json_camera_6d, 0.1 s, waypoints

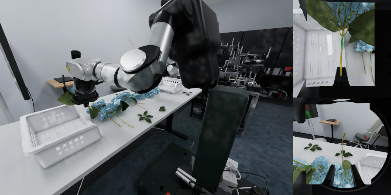R 75 -234 1280, -74 11 66, 55 -46 70, 39. L -330 41 627, -32 69 65, 73 -26 64, 1. Camera 451, 0 -93 -37
{"right": {"position": [0.075, -0.234, 1.280], "rotation": [-0.377, -0.882, -0.283, 0.552, -0.460, 0.696], "gripper": 0.039}, "left": {"position": [-0.330, 0.041, 0.627], "rotation": [-0.608, -0.673, 0.422, 0.726, -0.257, 0.637], "gripper": 0.001}}

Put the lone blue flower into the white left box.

{"right": {"position": [0.076, -0.233, 1.281], "rotation": [-0.383, -0.878, -0.285, 0.549, -0.465, 0.695], "gripper": 0.040}, "left": {"position": [-0.380, 0.059, 0.580], "rotation": [-0.711, -0.628, 0.317, 0.597, -0.300, 0.744], "gripper": 0.000}}
